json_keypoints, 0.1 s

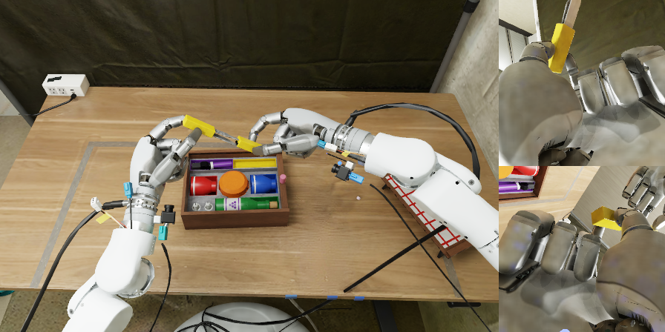R 476 -25 344, -30 86 -42, -94 -19 28, 16, tips -60 -152 225, -58 -178 226, -31 -147 129, -10 -149 125, 9 -156 118. L 472 80 403, 39 -87 29, 92 33 -23, 16, tips -48 152 215, -48 179 218, -20 149 122, 1 151 118, 20 157 110. Camera 26 -13 889, 59 0 -80, -1 -100 0
{"right": {"points": [511.4, -127.3, 395.0, 492.4, -21.2, 339.2, 458.8, -28.0, 349.4], "thumb": [-60.0, -152.3, 224.6], "index": [-57.9, -178.1, 226.3], "middle": [-30.9, -146.8, 129.4], "ring": [-10.0, -148.7, 125.4], "little": [9.2, -155.6, 117.6]}, "left": {"points": [425.4, 185.3, 367.9, 488.4, 86.3, 398.8, 455.6, 74.4, 406.9], "thumb": [-48.3, 152.0, 215.2], "index": [-48.3, 179.4, 218.0], "middle": [-19.9, 149.4, 121.9], "ring": [0.9, 151.3, 118.1], "little": [20.3, 156.8, 109.6]}}

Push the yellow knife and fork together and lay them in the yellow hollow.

{"right": {"points": [513.6, -125.9, 402.9, 485.1, -21.8, 349.6, 466.5, -25.5, 355.9], "thumb": [-60.2, -151.8, 224.8], "index": [-57.7, -177.6, 226.1], "middle": [-30.8, -146.7, 129.5], "little": [9.2, -155.7, 117.5]}, "left": {"points": [429.5, 189.7, 378.4, 487.2, 88.9, 409.9, 469.1, 82.1, 415.2], "thumb": [-47.8, 151.7, 215.5], "index": [-48.3, 179.3, 218.0], "middle": [-20.0, 149.5, 121.8]}}
